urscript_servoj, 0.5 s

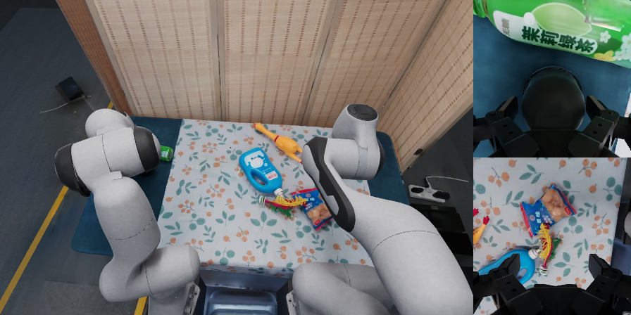R joints 0 -41 1 -152 1 112 45, 333 -243 311, 0 1 -100, -100 0 0, 85. L joints 18 25 8 -127 -5 150 -20, 496 489 41, -1 0 -100, 6 -100 0, 85. Camera -122 22 1112, 54 3 -84, 7 -100 1
servoj([0.0076, -0.7079, 0.0140, -2.6601, 0.0167, 1.9551, 0.7904]) # right
rq_move(0) # right
servoj([0.3076, 0.4295, 0.1361, -2.2081, -0.0937, 2.6239, -0.3404]) # left
rq_move(0) # left

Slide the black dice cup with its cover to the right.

servoj([0.3243, 0.4363, 0.1191, -2.2048, -0.1076, 2.6319, -0.2964]) # left
